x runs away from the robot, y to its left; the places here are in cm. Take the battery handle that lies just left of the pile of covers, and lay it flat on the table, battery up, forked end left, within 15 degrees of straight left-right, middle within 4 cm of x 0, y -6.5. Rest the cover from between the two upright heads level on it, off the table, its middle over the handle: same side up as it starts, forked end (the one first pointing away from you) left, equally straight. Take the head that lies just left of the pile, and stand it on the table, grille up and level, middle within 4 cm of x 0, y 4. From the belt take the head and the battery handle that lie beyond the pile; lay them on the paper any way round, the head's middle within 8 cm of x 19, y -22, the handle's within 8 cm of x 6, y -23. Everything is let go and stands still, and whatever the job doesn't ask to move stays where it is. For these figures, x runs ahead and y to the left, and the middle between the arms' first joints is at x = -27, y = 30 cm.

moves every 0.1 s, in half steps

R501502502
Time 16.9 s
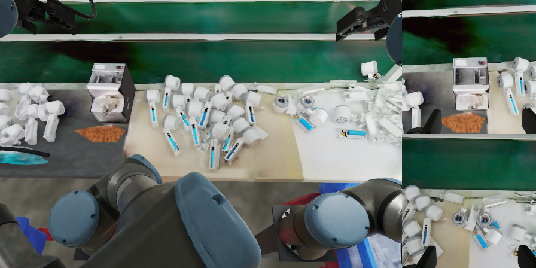C560 R591591367500589546600499502087 L415588370502587549600500497088

R501506504500494497500
R502512509501488494500
R506518513499482490500
R510524518498478488500
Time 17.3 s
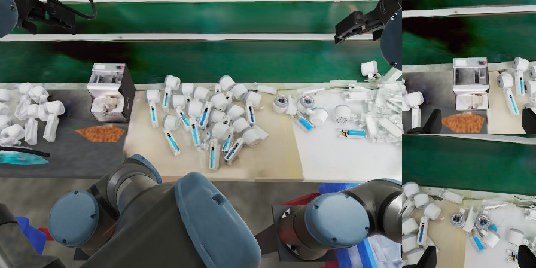C560 R592594368500589546599495510087 L415588370502587549600500497088

R511530522498472486500
R512536524498468486500
R515542524499464483500
R518546524499460480500
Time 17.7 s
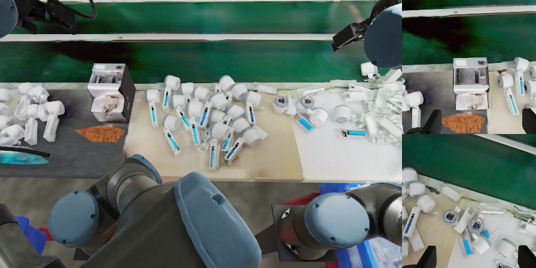C560 R595600372500589546594485530087 L415588370502587549600500497088

R519548526498458478500
R522550526498456478500
R526554525498456478500
R528556521501454479500
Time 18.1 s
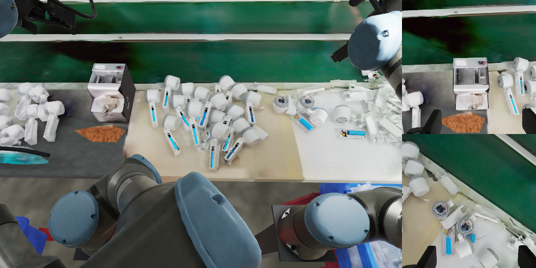C560 R599609377499589545579473555087 L415588370502587549600500497088

R528556518501452479500
R530554517499452477500
R530554514498454478500
R530552511499456480500
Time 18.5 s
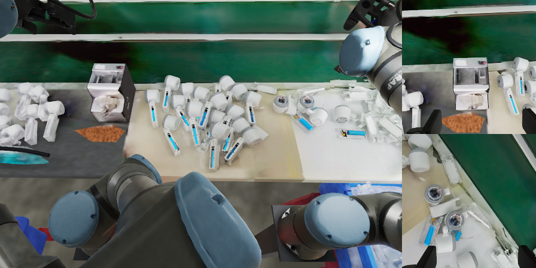C560 R604619380498590544555464575087 L415588370502587549600500497088

R528552508500458482500
R526548507500462482500
R525544505499466483500
R525538502498468486500
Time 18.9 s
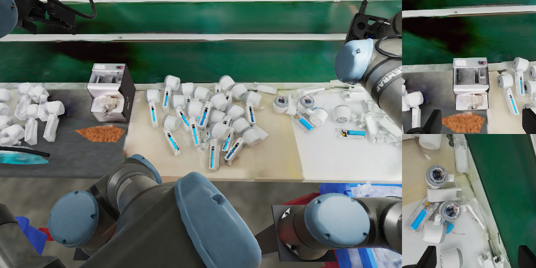C560 R609627381498590543532460586087 L415588370502587549600500497088

R521534501500472487500
R516528500499478490500
R510520499499484493500
R508512501499490496500
